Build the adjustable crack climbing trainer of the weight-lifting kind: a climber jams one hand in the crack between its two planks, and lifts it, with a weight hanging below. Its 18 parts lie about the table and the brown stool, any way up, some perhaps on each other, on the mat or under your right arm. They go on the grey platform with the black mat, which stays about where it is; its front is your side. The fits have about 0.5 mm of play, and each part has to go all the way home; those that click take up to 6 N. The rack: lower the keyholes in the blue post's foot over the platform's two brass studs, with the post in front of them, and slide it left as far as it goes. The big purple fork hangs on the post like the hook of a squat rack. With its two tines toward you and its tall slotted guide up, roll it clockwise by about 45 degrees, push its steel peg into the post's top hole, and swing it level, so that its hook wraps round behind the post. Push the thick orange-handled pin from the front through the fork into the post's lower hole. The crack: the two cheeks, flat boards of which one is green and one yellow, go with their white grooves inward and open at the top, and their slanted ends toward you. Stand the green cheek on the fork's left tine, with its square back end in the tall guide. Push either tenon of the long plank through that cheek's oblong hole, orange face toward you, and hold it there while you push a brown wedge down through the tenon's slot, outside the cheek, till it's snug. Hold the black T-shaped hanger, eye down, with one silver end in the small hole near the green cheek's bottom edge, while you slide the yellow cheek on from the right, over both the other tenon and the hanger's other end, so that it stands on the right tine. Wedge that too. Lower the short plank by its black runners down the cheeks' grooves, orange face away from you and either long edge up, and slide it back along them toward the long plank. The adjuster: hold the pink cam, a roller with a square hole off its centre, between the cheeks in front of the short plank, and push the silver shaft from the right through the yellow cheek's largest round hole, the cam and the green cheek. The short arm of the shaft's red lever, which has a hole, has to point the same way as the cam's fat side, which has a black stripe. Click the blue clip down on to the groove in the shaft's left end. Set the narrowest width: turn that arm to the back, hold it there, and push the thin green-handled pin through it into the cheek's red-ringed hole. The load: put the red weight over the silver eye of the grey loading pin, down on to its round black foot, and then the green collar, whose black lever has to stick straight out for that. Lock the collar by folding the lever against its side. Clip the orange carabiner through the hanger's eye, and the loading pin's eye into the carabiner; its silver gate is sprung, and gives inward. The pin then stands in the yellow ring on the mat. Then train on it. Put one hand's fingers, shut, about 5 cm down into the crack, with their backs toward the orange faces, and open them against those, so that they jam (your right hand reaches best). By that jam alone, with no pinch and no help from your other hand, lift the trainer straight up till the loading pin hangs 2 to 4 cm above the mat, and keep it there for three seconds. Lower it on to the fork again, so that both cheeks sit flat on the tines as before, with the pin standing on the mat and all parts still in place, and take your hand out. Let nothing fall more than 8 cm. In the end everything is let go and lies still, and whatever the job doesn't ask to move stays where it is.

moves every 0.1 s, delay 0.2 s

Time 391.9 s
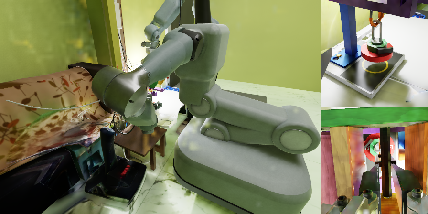C527 R482578508491599489415499553014e546437539 L484601476498514599600497503101e480529334

R498498499500500500540
R497498500500500501540
R498498500500500501540
R498498499500500500540
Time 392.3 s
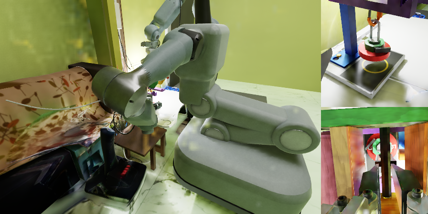C527 R482578508491599489415499553014e546437539 L484601476498514599600497503101e480529334

R498498499500500500540
R498498500500500501540
R498498500500500501540
R498498500500500501540
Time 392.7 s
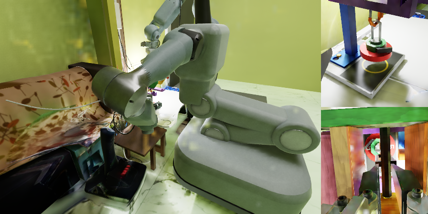C527 R482578508492599489415499553014e546437539 L484601476498514599600497503101e480529334

R498498500500500500540
R498498499500500500540
R498498500500500501540
R498498500500500501540
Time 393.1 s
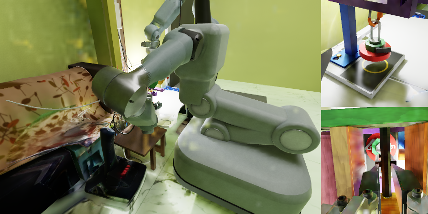C527 R482578508492599489415499553014e546437539 L484601476498514599600497503101e480529334

R498498499500500500540
R498498500500500500540
R498498500500500501540
R498498500500500501540
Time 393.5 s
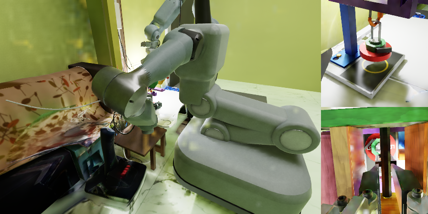C527 R482578508492599489415499553014e546437539 L484601476498514599600497503101e480529334

R498498500499500500540
R498498500499500500540
R497498500500500501540
R498498500500500501540
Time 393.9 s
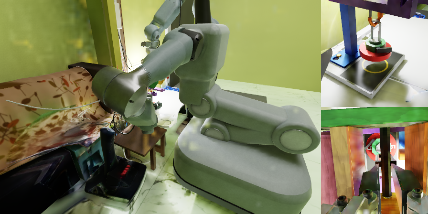C527 R482578508492599489415499553014e546437539 L484601476498514599600497503101e480529334

R498498499500500501540
R498498499500500501540
R498498499500500500540
R498498499500500500540
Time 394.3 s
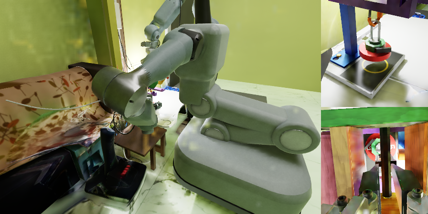C527 R482578508491599489415498553014e546437539 L484601476498514599600497503101e480529334

R498498500500500501540
R498498500500500501540
R498498499500500500540
R498498499500500500540
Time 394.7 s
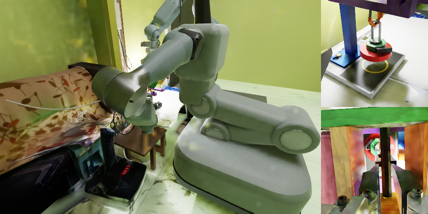C527 R482578508491599489415498553014e546437539 L484601476498514599600497503101e480529334

R498498500500500501540
R498498500500500501540
R498498499500500500540
R498498499500500500540
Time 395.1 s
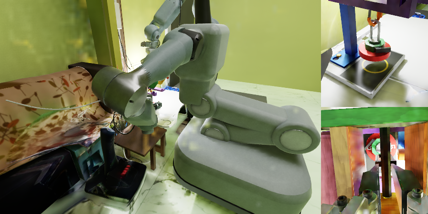C527 R482578508491599489415498553014e546437539 L484601476498514599600497503101e480529334

R498498500500500501540
R498498500499500501540
R498498499499500501540
R498498500500500500540
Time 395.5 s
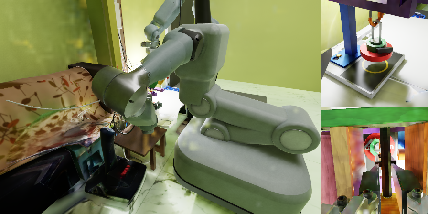C527 R482578508491599489415498553014e546437539 L484601476498514599600497503101e480529334

R498498500500500500540
R498498500500500500540
R498499500500500501540
R498499500500500501540
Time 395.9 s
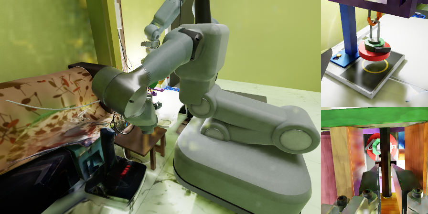C527 R482578508492599489415499553014e546437539 L484601476498514599600497503101e480529334

R499499499500500500540
R498498499500500500540
R498498499500500500540
R498498500500500501540
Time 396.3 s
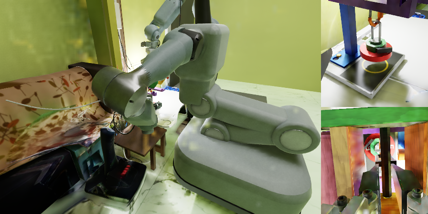C527 R482578508491599489415499553014e546437539 L484601476498514599600497503101e480529334

R498498500500500501540
R498498499500500500540
R498498499500500500540
R498498500500500501540
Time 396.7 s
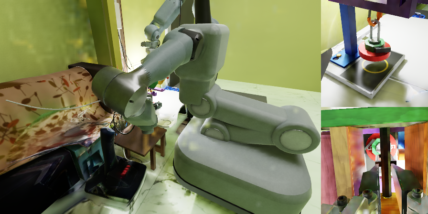C527 R482578508491599489415498553014e546437539 L484601476498514599600497503101e480529334

R498498500500500501540
R498498499500500501540
R498498499500500500540
R498498500500499500540
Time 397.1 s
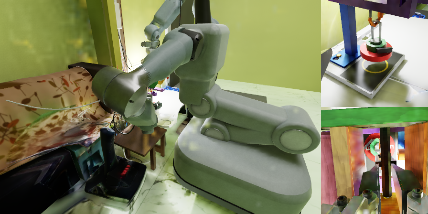C527 R482578508491599489415498553014e546437539 L484601476498514599600497503101e480529334

R498498500500499501540
R498498499500500501540
R498498499499500500540
R498498500499500500540
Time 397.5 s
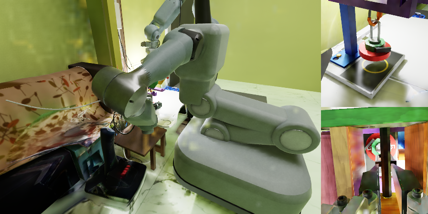C527 R482578508491599489415498553014e546437539 L484601476498514599600497503101e480529334

R497498500500500501540
R497498500500500501540
R498498499500500501540
R498498499500500501540
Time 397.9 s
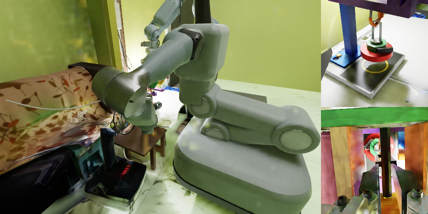C527 R482578508492599489415499553014e546437539 L484601476498514599600497503101e480529334

R498498499500500500540
R498498499500500500540
R498498499500500501540
R498498499500500501540
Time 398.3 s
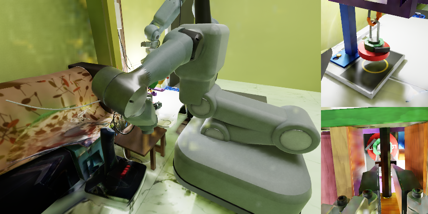C527 R482578508492599489415499553014e546437539 L484601476498514599600497503101e480529334

R499498499500500500540
R498498499499500500540
R498498500500500501540
R497498500500500501540
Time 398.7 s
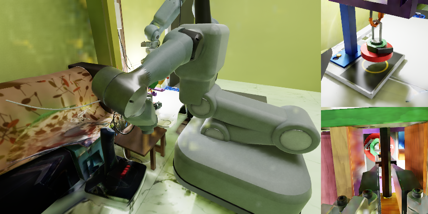C527 R482578508492599489415499553014e546437539 L484601476498514599600497503101e480529334

R498498499500500501540
R498498499499500500540
R498498499499500500540
R497498500500500501540
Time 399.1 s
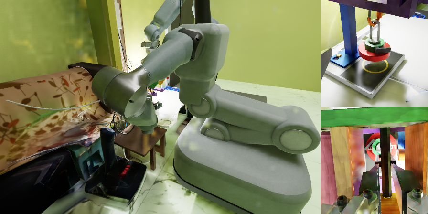C527 R482578508492599489415498553014e546437539 L484601476498514599600497503101e480529334

R497498500500500501540
R498498500500500501540
R498498499500500501540
R498497499500500500540
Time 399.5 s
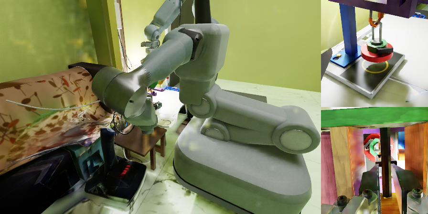C527 R482578508491599489415498553014e546437539 L484601476498514599600497503101e480529334

R498497499500500500540
R498501500500500501540
R498505499500500501540
R500507499499500500540
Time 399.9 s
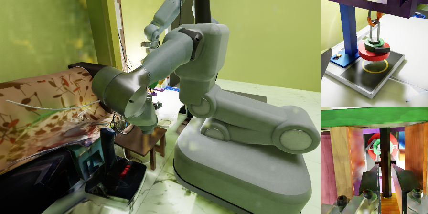C527 R482578508492599489415498553014e546437539 L484601476498514599600497503101e480529334

R500507499499499500540
R499507499500499501540
R499507499500500501540
R500506498500500500540
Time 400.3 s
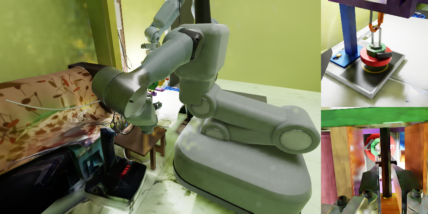C527 R482581508491599489415498552014e544439540 L484601476498514599600497503101e480529334

R499505499500500500540
R498504499500500500540
R498504499499500500540
R499503498499500500540
